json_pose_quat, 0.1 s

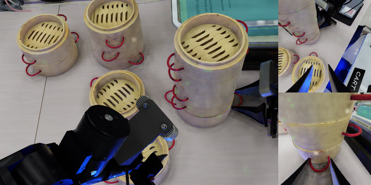R 386 -150 23, 18 94 -28, 98 -19 -2, 41. L 220 32 150, 41 -57 -71, -80 -60 1, 35. Camera 1 0 725, 50 10 -86, 3 -100 -9
{"right": {"position": [0.386, -0.150, 0.023], "rotation": [0.387, -0.621, -0.506, -0.457], "gripper": 0.041}, "left": {"position": [0.220, 0.032, 0.150], "rotation": [0.173, 0.827, -0.415, 0.337], "gripper": 0.035}}

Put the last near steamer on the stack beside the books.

{"right": {"position": [0.386, -0.150, 0.024], "gripper": 0.033}, "left": {"position": [0.211, 0.043, 0.129], "rotation": [0.179, 0.819, -0.416, 0.351], "gripper": 0.036}}
